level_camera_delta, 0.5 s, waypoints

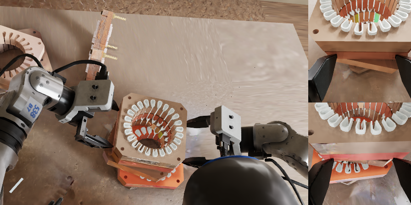R 237 623 266, -83 55 8, 10 2 99, 73. L 85 616 281, 84 54 -8, -9 0 -100, 73. Camera 706, 23 85 47, 96 -26 0

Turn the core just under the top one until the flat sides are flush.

R489490494502498505500 L506499497501506499499
